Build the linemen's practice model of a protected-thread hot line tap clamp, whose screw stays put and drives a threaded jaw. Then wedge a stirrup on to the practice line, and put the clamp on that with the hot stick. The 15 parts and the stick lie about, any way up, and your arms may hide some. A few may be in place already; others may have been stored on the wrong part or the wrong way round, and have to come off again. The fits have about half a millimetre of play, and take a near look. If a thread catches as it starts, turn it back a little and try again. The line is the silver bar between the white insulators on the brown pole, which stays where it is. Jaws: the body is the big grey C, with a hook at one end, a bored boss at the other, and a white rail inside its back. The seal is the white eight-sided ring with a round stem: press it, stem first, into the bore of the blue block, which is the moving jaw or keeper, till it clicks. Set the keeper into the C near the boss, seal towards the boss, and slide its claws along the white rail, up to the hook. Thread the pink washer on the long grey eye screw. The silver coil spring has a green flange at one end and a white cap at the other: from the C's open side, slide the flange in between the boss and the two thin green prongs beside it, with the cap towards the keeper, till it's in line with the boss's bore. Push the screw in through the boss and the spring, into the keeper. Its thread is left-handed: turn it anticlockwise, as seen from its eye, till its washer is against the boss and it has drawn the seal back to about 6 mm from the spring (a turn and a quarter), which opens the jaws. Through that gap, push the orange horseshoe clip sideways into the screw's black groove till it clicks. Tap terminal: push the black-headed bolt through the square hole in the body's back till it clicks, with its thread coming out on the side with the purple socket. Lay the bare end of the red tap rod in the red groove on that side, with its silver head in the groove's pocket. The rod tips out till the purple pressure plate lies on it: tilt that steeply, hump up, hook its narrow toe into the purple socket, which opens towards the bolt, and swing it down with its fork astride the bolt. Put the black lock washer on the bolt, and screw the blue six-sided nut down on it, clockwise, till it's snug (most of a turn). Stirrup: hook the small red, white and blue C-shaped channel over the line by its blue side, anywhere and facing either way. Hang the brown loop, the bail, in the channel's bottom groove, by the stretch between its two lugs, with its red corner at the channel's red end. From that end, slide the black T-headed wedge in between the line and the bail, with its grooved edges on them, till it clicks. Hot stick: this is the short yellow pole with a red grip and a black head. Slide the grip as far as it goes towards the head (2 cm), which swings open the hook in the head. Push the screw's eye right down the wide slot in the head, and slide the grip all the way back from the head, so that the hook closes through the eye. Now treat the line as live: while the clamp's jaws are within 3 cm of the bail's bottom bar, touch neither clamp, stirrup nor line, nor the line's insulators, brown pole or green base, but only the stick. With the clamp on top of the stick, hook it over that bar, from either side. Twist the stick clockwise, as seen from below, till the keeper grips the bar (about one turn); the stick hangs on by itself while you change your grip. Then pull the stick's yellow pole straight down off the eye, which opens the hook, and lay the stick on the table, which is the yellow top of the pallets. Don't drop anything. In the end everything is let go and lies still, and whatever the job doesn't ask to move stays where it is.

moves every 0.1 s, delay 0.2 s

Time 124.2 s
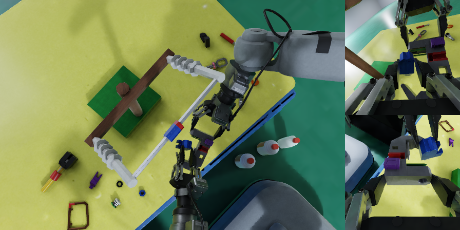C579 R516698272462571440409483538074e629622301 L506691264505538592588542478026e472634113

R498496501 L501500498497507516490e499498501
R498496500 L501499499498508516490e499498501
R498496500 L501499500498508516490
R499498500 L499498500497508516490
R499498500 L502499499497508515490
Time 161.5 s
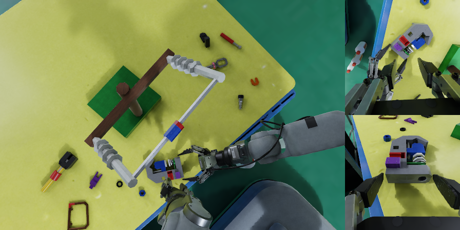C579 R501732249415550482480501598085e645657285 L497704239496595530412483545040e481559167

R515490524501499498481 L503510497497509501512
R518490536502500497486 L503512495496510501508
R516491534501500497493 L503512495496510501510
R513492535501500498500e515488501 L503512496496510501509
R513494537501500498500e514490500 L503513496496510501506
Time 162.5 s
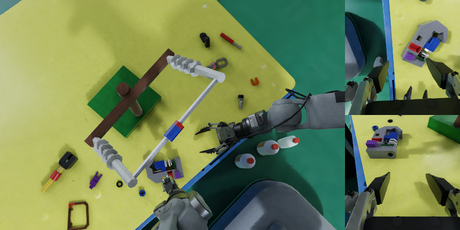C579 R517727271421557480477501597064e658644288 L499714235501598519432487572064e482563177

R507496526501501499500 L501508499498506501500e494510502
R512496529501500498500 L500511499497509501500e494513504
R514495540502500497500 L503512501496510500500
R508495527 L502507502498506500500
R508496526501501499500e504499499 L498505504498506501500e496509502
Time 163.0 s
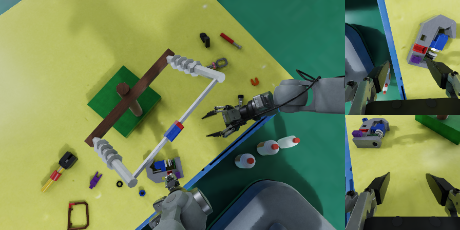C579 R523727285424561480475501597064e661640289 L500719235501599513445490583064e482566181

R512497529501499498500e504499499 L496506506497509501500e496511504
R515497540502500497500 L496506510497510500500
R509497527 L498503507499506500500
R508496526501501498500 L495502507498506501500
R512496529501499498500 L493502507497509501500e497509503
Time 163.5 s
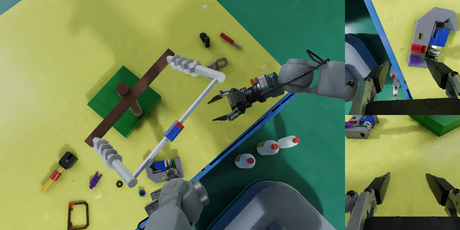C579 R529726299426565480475501597064e662638289 L499721237502600508458494590064e482569185

R514496539502500498500 L490501510497510502500e495511502
R509497526 L497500507499505500500
R509496526501501498500 L498501509499506500500
R512496529501499497500 L496503508497509501500
R514495539502500497500 L492504510497510502500e497512506
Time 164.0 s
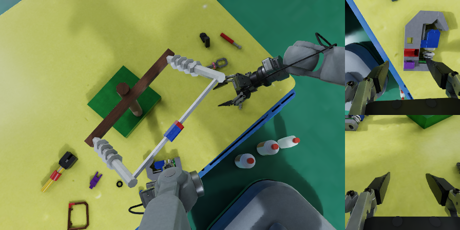C579 R534725311429568480474501597064e661636290 L495722240501600503470497595064e482572187

R507496525 L494503505498505501500e490514496
R508497524501500499500e496503501 L501501504
R511497527501499498500e492504502 L503500502
R514496538501500498500 L502500501
R508496525 Le491509492
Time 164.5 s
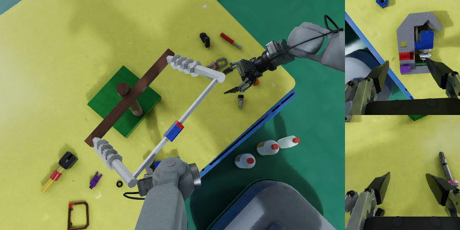C579 R540725324433571480472501596064e658635291 L493723242500600499480500598064e481575188

R507496526501501498500 Le490510491
R510497526501500498500 L504501501
R510496530502500498500 L503501502
R510498525
R504497514 Le494507494
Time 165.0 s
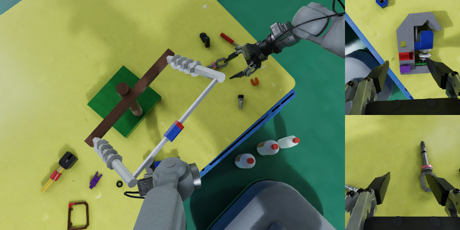C579 R545724337436574480471501596064e653636293 L493723242500600500480500598064e479578186

R503501512501500499500 Le493508493
R501504511 L503500501
R500503512 L502500501
R502503511500500499500
R501502510
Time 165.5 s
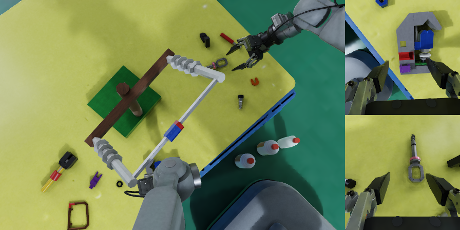C579 R547724344437575481471500596064e648636294 L493723242500600499480500598064e477579185

R500501508
R501502508501500499500 Le495506495
R501502508 Le495507495
R499500506 L502500501
R500500503
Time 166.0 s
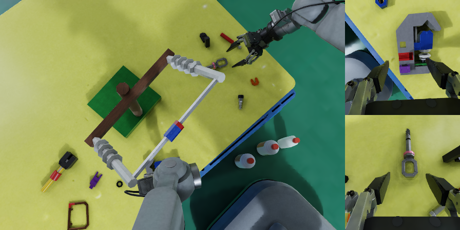C579 R548726348438576481471500596064e644637295 L493723242499600500480500598064e476580184

hold
hold
hold
R497502499500499500486 L500504500500501500481
R494505498500499500486 L500508501500501500481
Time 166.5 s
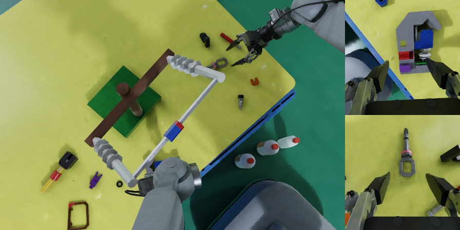C579 R548727349438576481471500596064e642637295 L493723242500600500480500598064e476581184

R492508497500499500490 L501511501500500500487
R492511497 L500513500
R492513497 L499514499
R492513497 L498513498e496514500
R495508498 L498509498e496511498
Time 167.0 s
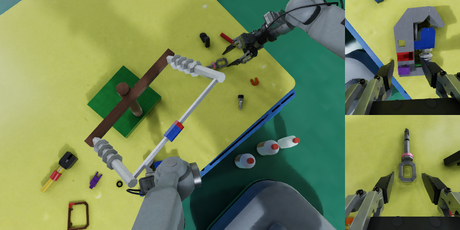C579 R544730348438576480470500595051e638639295 L494727243500600500480500598046e476584185

R497506499 L501508500
R498505500 L500507501
R497506499 L500508500
R498504499 L500506500
R500502500 L499506500
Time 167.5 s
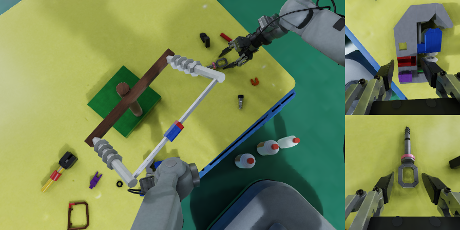C579 R541733347439576480470500595051e635641295 L494732242500600500480500598046e474589185

L499507500
L499507500e497510498
L499505499e497508497
hold
hold
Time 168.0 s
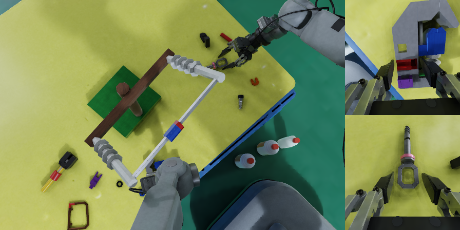C579 R541734347439576480470500595051e635641295 L494735242500600500481500598046e474592186

hold
hold
R500500500500500500460 L500500500500500500460
R500500500500500500460 L500500500500500500460
R500500500500500500461 L500500500500500500468
R500500500500500500468 L500500500500500500467
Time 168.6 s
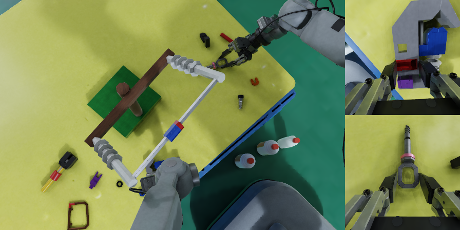C579 R541734347439576480470500595036e635641295 L494735242500600500480500598034e474592185

R500500500500500500468 L500500500500500500467
R500500500500500500468
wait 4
R500485498 L500492500
R500470496499500499490 L500484500
R500464488498501500490 L502481499
R499467478497501499490 L505482497501500499490
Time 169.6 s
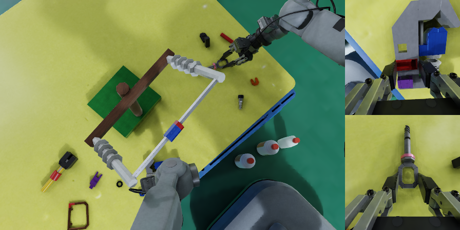C579 R542732346440577480470501595034e637640295 L494734242500600499480501598034e474591185

R500470471496501499490 L507483494
R496478481 L504489497
R498480481498500500490 L510491494502500499490
R502478476496501498490 L515491488503500498490
R502472471496501499490 L520490485503501497490
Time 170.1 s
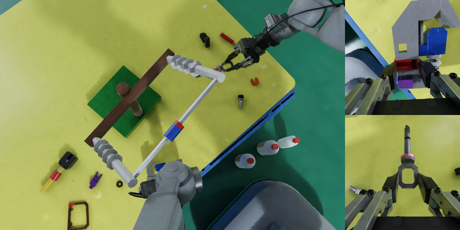C579 R544720337442578478473507596034e650633295 L496727240501600500480500598034e473586181

R498480482 L513493492
R500477475497501500490 L511480501502500497490
R503469464494503498490 L511466508503500496490
R504462455494502498490 L511459514504500496490
R502461453494501498490 L510459515504500497490
